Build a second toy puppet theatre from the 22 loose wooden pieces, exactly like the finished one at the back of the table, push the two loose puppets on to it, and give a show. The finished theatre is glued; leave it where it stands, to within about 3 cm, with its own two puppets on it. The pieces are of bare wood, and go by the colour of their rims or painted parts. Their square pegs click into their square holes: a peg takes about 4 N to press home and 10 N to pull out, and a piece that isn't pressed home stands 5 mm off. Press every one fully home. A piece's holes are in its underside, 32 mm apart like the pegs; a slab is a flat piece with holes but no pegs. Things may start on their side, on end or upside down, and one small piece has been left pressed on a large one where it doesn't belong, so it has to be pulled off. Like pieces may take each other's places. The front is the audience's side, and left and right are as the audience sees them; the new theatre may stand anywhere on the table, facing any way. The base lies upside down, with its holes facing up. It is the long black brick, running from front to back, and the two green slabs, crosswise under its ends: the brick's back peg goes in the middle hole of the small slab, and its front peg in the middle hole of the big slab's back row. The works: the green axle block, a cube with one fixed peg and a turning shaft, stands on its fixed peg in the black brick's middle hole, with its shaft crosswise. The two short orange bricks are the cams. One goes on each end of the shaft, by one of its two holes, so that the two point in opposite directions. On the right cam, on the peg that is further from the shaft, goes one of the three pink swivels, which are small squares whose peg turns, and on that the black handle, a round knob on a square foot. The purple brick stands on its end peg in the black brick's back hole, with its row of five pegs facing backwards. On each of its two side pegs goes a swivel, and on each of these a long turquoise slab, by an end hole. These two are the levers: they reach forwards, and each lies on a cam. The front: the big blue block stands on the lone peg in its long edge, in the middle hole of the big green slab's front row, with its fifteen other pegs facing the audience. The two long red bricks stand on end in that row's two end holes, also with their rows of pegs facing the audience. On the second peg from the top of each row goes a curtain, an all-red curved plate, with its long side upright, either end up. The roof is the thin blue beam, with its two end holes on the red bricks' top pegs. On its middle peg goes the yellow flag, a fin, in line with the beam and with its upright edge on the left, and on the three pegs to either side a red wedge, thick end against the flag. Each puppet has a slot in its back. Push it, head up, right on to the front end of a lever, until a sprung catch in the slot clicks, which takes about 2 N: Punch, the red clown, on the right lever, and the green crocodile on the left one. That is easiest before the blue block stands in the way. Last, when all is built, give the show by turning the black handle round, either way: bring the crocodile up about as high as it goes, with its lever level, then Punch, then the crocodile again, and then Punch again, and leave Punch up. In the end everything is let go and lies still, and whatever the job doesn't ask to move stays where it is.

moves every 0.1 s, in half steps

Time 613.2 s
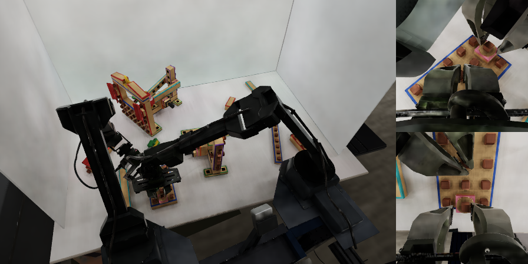C549 R465691341497600501404497472024 L464691353565566461449499414002

R510518497 L500504503
R507506496
R507504496
R507506496
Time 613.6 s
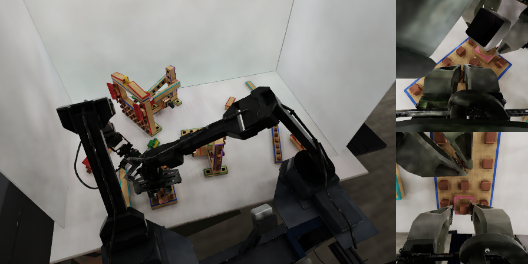C549 R466692341497600501404497472024 L464692353565566461449499414002

R505504496
R503502497
hold
hold
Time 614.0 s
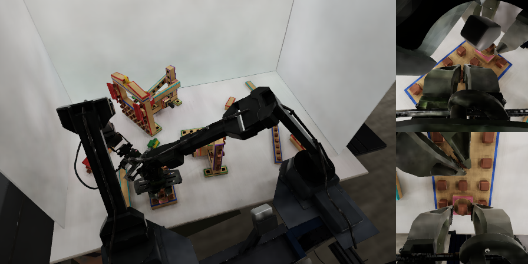C549 R466692341497600501404498472024 L464692353565566462450499414002

hold
hold
R500500500502500499477 L500504503498502501500
R500500500502500499477 L498506504
R499500498500500500489 L498508504
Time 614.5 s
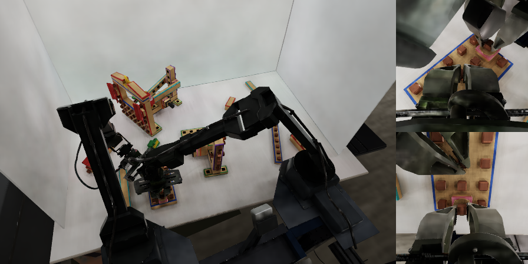C549 R466692341498600501404498473012 L464692353565566461450499414002

R499500498500498500489 L498508501500504503500
R499500498500498500489 L499508498
L497510500
L497512500501502504500
L496514498
L496514498
L496512498
L496514498
L496514498
L496514498
L496514498
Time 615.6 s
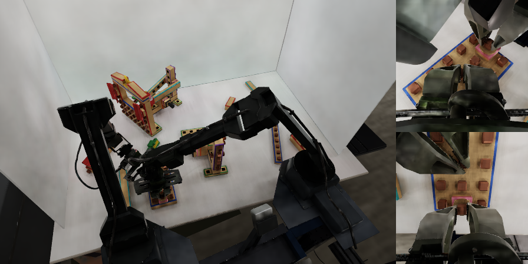C549 R466692341498600501404498472012 L464693353565565461449498414002

L496514498
L496514498
L496514498
L496514498
L496514498
L496516498500504506500
L495518497500504506500
R497496500 L495518497501504507500
R494490500 L493518498501504507500
R492486497500500503490 L493518498501502507500
R489484499 L493518498501504507500
R489480499500500506490 L493518498501504507500
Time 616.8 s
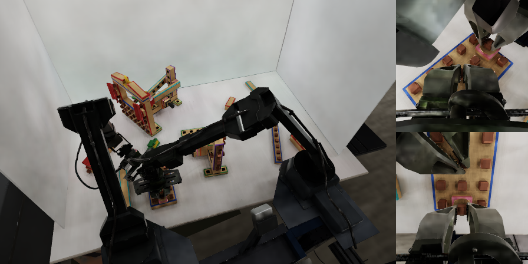C549 R466692341498600501404499472012 L464693353565565461449498414002

R487478498500500506490 L493518498501504507500
R486472499498500507490 L493518498501504507500
R485466497498500507490 L493518498501504507500
R485462497499502508490 L493518498502504506500
R483460499499502508490 L493518498501504507500
R483460499499502508490 L495518497501502507500
R483460499499502508490 L493518498501502507500
R483460499499502508490 L495518497500504506500
R483460499499500508490 L495518497501504507500
R483460499499500508490 L493518498502504506500
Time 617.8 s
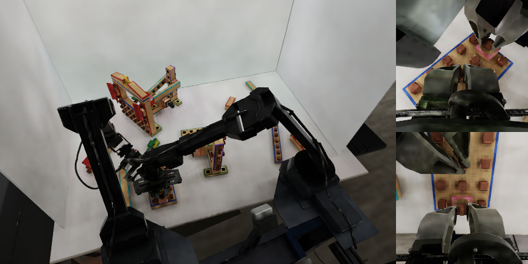C549 R466692341498600501404499472012 L464693353565565461449498414002

R482462497499502508490 L493518498502504506500
R483468499499500508490 L493518498501502507500
L493516498501502507500
R510520502 L495518497500502506500
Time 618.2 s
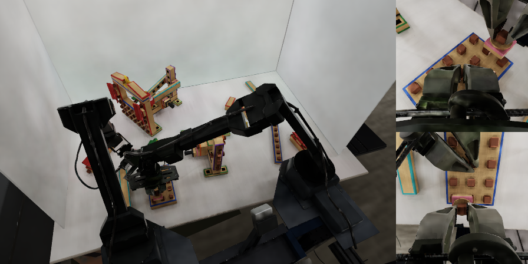C549 R463684341492600501404493472012 L463693353564566461449498414002

R511520501 L495518497500502506500
R511520501 L495518497501502504500
R513520502 L493518498502502506500
R513520502500500494490 L496518498501502507500
R508514503 L496518498500504506500
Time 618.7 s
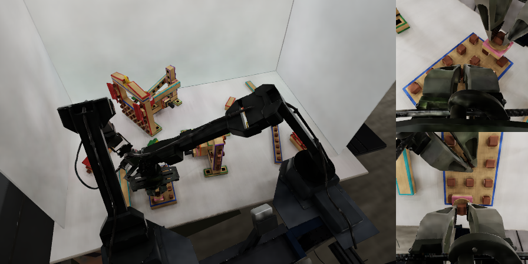C549 R463686341494600501404494472012 L463693353564566461449498414002

R505508503 L495518497500502506500
R503504503 L494516500502502506500
L494518500502502506500
L496518498501502507500
L496518498500502506500
L493518498501502507500
L494518500502502506500
L496518498502504506500
R505476503500500497490 L489484502497502503500
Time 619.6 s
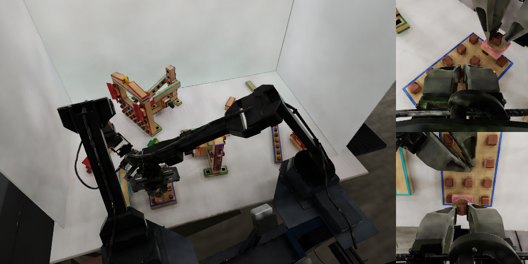C549 R464687341495600501404496472012 L463693353564566460449498414002

R512454505501502492490 L481450506493500498500
R514410535499502493490 L460420527497500508521
R505366564 L438404551504498523521
R516356613492502507490 L417410582516496547539
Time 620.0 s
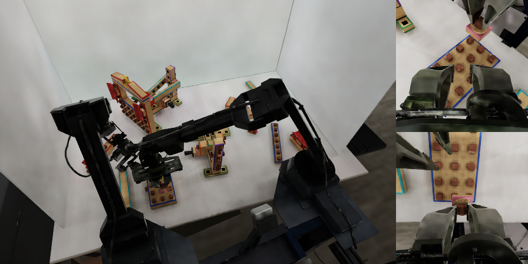C549 R469675347502600500405502470012 L456681358559570459450492414028

R530366648491504508490 L406416602525494566529
R557392665488504505490 L400426620534488573516
R577412660487502503490 L401432630540486574500
R597430646485498505490 L406456639543484568500
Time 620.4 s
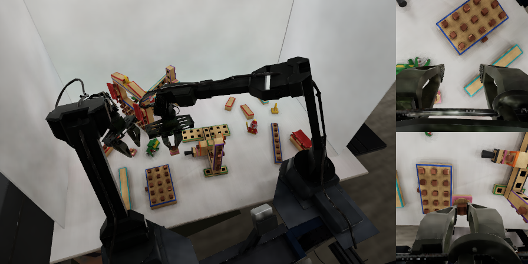C549 R477660371501600494405499469012 L441672374532591474461488409050

R606438638485498507490 L409472642544482563500
R621448628485498510490 L428500622536486548500
R631454622484498512490 L446524599530490535500
R645464604482498516490 L471548559517496520500
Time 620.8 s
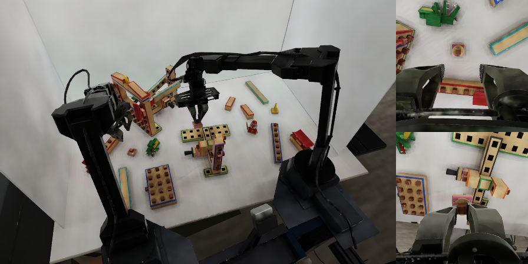C549 R501652398497599484407491464012 L426674395503600496474497404050

R653468592482496518490 L486558530509500511500
R661478570484496524490 L496564514
R666484555484496527490 L502570506
R668492524484496537490 L506566498498500501500
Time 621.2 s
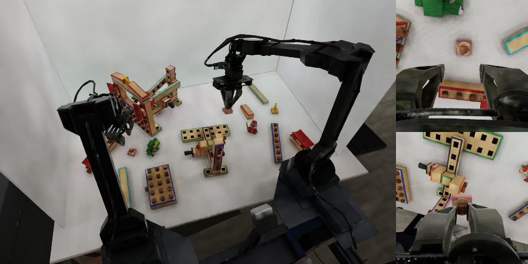C549 R531649411485595473412475459012 L425686397500600499474499403050

R664500501485496544490 L507560496497500500500
R642514462487496556490 L507536496
R621524432490496564490 L507514496497502500500
R562536404490498580490 L506502498
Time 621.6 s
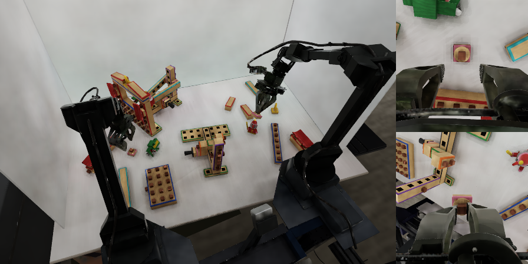C549 R557653404456583465430444455012 L425693396501600497474497403050

R514544390486502591490 L507498499
R458542393480510596490 L505496503
R425538401470518597490 L505496503
R412532423464528587490 L505496503
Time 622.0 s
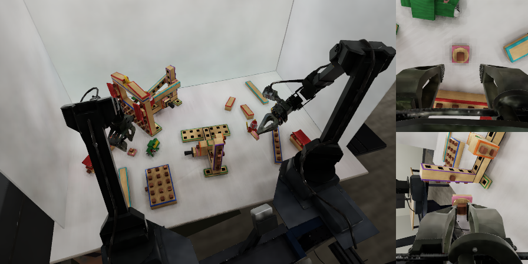C549 R552662386419543460471411463012 L425693396501600496474497403050

R415528441460534574490 L505496503
R427530458459538554490 L503496503
R437532464459538541490 L501496502
R449532465461530525490 L500496503
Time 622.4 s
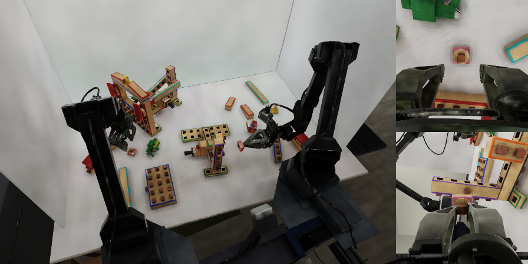C549 R540669380404507473497401485012 L426693396501600496474497404050

R458530467466524516490 L500496503
R461520470475516508490
R461510473483508504490 L500496503
R465502480489504502490 L498496501
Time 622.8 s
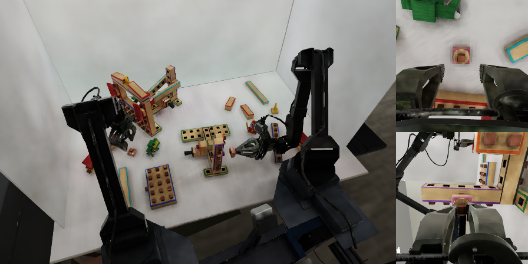C549 R533674377402500481501400496012 L426693396501600496473496404050

R470500486492504499490
R482496489493504501490 L498496501
R492494488493502501490 L500496503
R499494490494502502490
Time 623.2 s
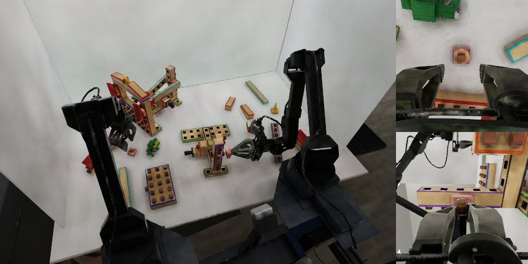C549 R530674376401500483501400497012 L426693396501600496473496404050

R501494489
R501494489
R499494490
R501494492
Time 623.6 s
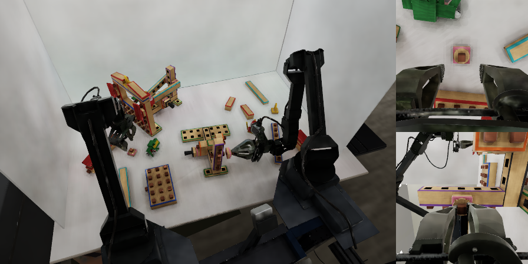C549 R530674376401499484501400499012 L426692396501600496473497404050

R500496494
R500498494
hold
hold
